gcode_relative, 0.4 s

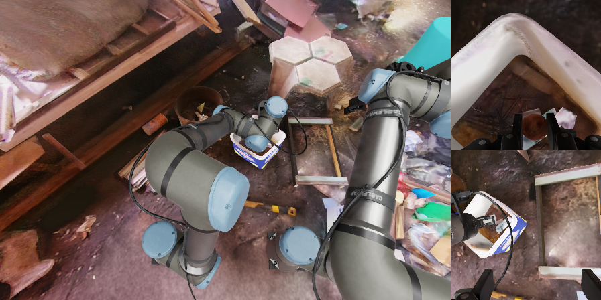R 377 -398 412, 26 31 -91, -2 -94 -33, 87. L 487 -135 106, 27 2 -96, 9 -100 1, 27. Camera -106 18 1016, 49 1 -87, 4 -100 1

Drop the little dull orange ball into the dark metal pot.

T2 G91 G1 X-16.2 Y-1.4 Z59.4 A0.0 B0.0 C0.0 S0.3
